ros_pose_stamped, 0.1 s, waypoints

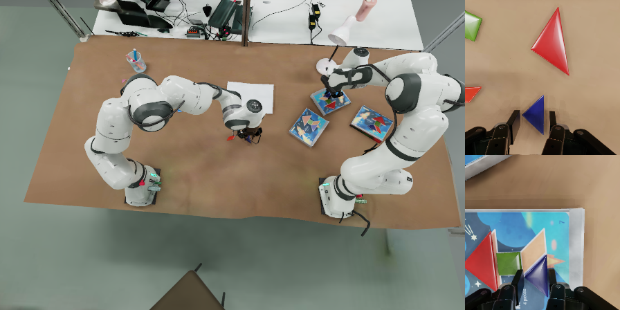R 575 -528 39, 0 0 -100, 86 51 0, 33. L 271 -46 23, 0 -1 -100, 22 -97 0, 39. Camera -209 18 1172, 31 2 -95, 6 -100 0
right_pose: {position: {x: 0.5755, y: -0.5277, z: 0.0387}, orientation: {x: -0.497, y: -0.868, z: 0.000, w: 0.000}}
right_gripper: {position: 0.0329}
left_pose: {position: {x: 0.2706, y: -0.0457, z: 0.0232}, orientation: {x: 0.994, y: 0.113, z: -0.001, w: 0.003}}
left_gripper: {position: 0.0390}

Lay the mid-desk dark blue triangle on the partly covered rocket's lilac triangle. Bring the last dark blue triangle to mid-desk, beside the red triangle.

right_pose: {position: {x: 0.5758, y: -0.5283, z: 0.0396}, orientation: {x: -0.497, y: -0.868, z: 0.000, w: 0.000}}
right_gripper: {position: 0.0389}
left_pose: {position: {x: 0.2735, y: -0.0405, z: 0.0457}, orientation: {x: 0.993, y: 0.114, z: 0.001, w: 0.002}}
left_gripper: {position: 0.0386}
